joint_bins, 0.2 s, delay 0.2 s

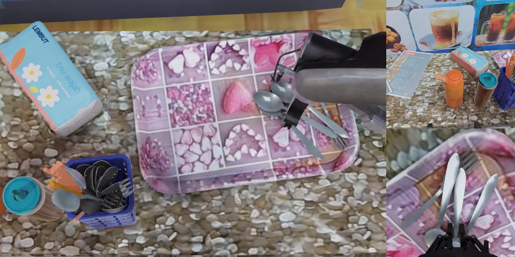R joints 104 45 -131 -100 -75 -56 9, 380 -226 28, 1 0 -100, -71 71 0, 11. L joints 79 35 -84 -126 -56 30 -49, 259 442 258, 76 -28 -58, -36 -93 -2, 69. Camera 178 53 959, 25 -9 -97, -35 -94 0

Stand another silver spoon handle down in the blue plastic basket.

134 129 130 125 133 122 129 0 128 128 128 128 128 128 128 255
